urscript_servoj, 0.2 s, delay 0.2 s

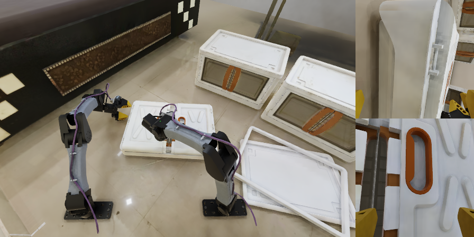R joints 50 110 92 -63 43 41, 340 -88 147, 59 -37 -72, -6 -91 42, 74. L joints 6 148 127 -59 65 -11, 529 212 85, 16 -90 -41, 8 -40 91, 92. Camera -114 -67 831, 61 -4 -79, -2 -100 3
servoj([0.8663, 1.9246, 1.5971, -1.1027, 0.7575, 0.7233]) # right
rq_move(52) # right
servoj([0.1053, 2.5781, 2.2119, -1.0354, 1.1412, -0.1928]) # left
rq_move(2) # left

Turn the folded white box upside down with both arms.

servoj([0.7127, 1.7608, 1.5330, -1.0798, 0.5733, 0.5781]) # right
rq_move(0) # right
servoj([0.1061, 2.6290, 2.2338, -1.0248, 1.2067, -0.1813]) # left
rq_move(1) # left
